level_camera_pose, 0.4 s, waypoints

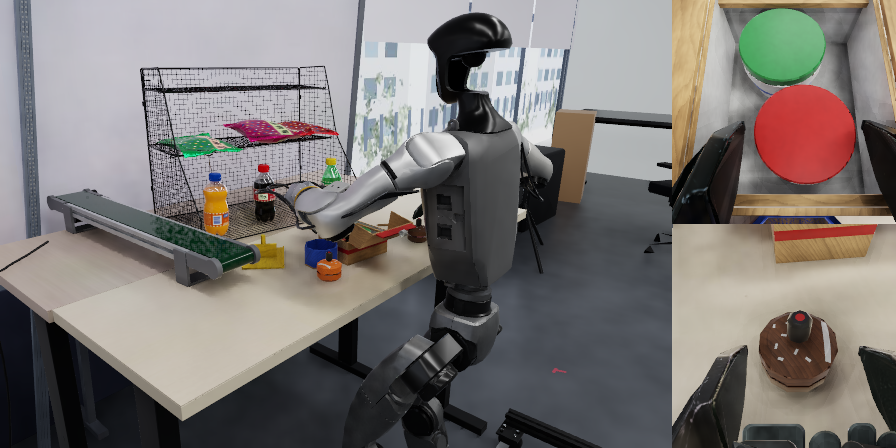R 227 393 1220, -70 50 -51, -59 1 81, 60. L 24 391 1091, 56 65 52, 68 0 -73, 60. Camera 443, 0 32 95, 100 -1 0
R557598555430550449441501581060 L506598523556565552568500427060

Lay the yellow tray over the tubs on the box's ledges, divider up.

R557598555430550449441500581060 L504583522554565554570500429060
